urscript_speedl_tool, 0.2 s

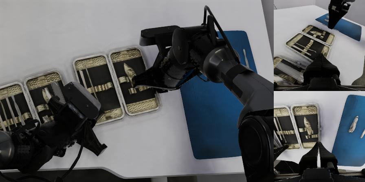R 229 802 310, -2 100 1, 96 1 27, 3. L 105 834 248, 61 61 50, 69 -11 -71, 0. Camera 851, 21 92 34, 97 -22 0

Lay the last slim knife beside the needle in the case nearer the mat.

speedl(in_tool([0.059, -0.134, 0.000, -0.02, -0.02, -0.05]), a=5) # right
rq_move(255) # right
speedl(in_tool([-0.002, 0.001, 0.004, 0.00, 0.00, 0.00]), a=5) # left
rq_move(255) # left
